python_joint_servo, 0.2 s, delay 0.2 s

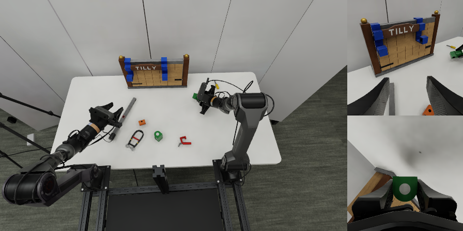R joints -3 112 -41 -52 -32 -17, 408 -229 55, 65 39 -65, -76 41 -51, 36. L joints -2 64 -9 46 -44 -28, 272 194 215, 83 -50 -24, -52 -85 0, 49. Camera -171 -48 936, 47 -2 -88, -5 -100 0
right.servo_j([-0.046, 1.953, -0.708, -0.911, -0.550, -0.302])
right.gripper.move(0.036)
left.servo_j([-0.028, 1.121, -0.160, 0.796, -0.768, -0.492])
left.gripper.move(0.049)

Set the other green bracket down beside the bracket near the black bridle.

right.servo_j([0.254, 1.848, -0.734, -0.822, -0.275, -0.736])
right.gripper.move(0.000)
